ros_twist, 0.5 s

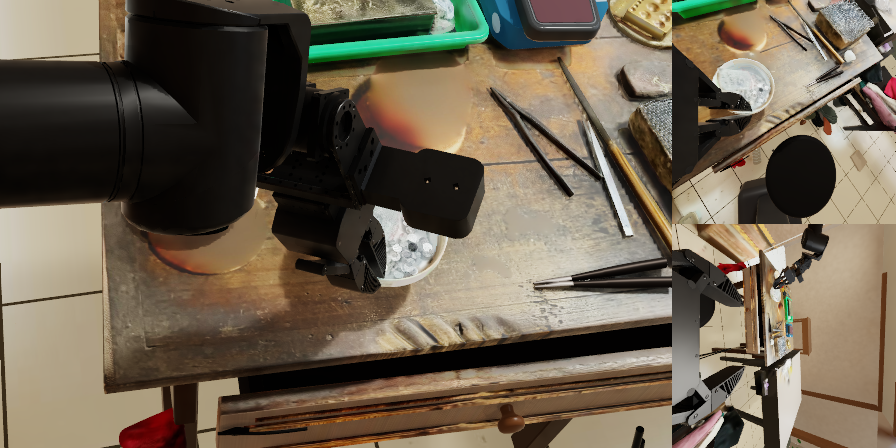R 265 -444 229, 89 37 -27, 38 -92 -1, 94. L 547 41 56, 17 -36 -92, -97 10 -21, 6. Camera 130 53 711, 57 3 -82, 25 -96 14

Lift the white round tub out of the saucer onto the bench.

right_twist: {linear: {x: 0.000, y: 0.000, z: 0.000}, angular: {x: 0.00, y: 0.00, z: 0.00}}
right_gripper: {position: 0.094}
left_twist: {linear: {x: -0.001, y: -0.001, z: -0.014}, angular: {x: -0.01, y: 0.01, z: -0.01}}
left_gripper: {position: 0.000}
